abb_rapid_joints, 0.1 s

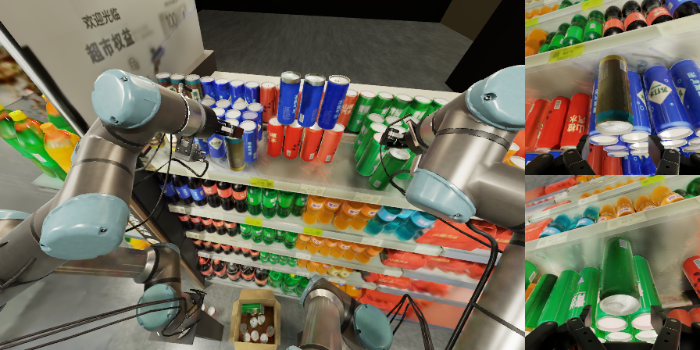R joints 60 -126 90 -94 -84 -7, 352 -342 158, 60 -22 -77, 35 94 0, 73. L joints 22 -123 93 -98 -56 -35, 383 135 169, 72 -26 -64, 35 94 1, 73. Camera -79 5 502, 67 4 -75, 8 -100 2
T_ROB_R: MoveAbsJ [60.3,-126.1,90.5,-94.0,-83.8,-7.4], vmax, fine, tool0;
T_ROB_R: g_MoveTo 73.2;
T_ROB_L: MoveAbsJ [22.4,-123.5,93.3,-98.3,-55.5,-35.0], vmax, fine, tool0;
T_ROB_L: g_MoveTo 72.7;

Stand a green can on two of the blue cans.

T_ROB_R: MoveAbsJ [57.9,-133.3,102.9,-108.6,-80.8,-7.8], vmax, fine, tool0;
T_ROB_R: g_MoveTo 73.1;
T_ROB_L: MoveAbsJ [22.4,-123.5,93.3,-98.3,-55.6,-34.9], vmax, fine, tool0;
T_ROB_L: g_MoveTo 73.1;
